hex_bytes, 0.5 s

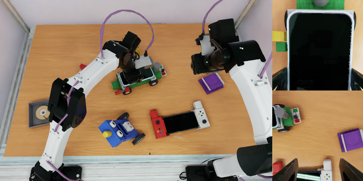R 238 621 374, -7 91 41, 99 0 17, 52. L 6 789 427, 34 93 12, 34 0 -94, 75. Camera 863, 1 92 40, 100 -1 0

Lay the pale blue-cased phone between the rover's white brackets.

8008008008008008007117D580C8738027FE800564
